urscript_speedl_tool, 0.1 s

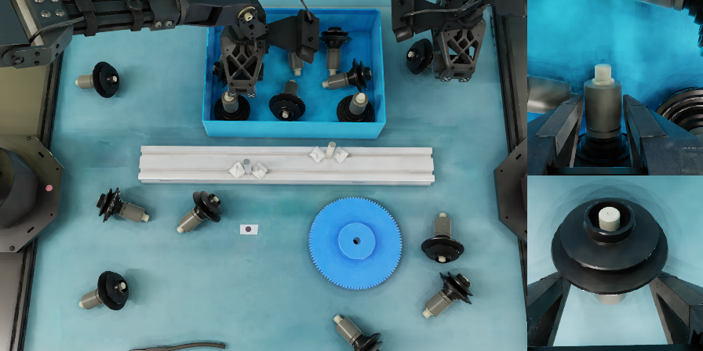R 303 779 437, -1 100 0, 5 0 100, 56. L -50 768 407, -1 100 0, -4 0 -100, 24. Camera 801, -2 96 27, 100 2 0

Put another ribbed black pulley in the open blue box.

speedl(in_tool([0.000, 0.000, 0.000, 0.00, 0.00, 0.00]), a=5) # right
rq_move(190) # right
speedl(in_tool([-0.001, 0.001, 0.004, 0.00, 0.00, 0.00]), a=5) # left
rq_move(104) # left
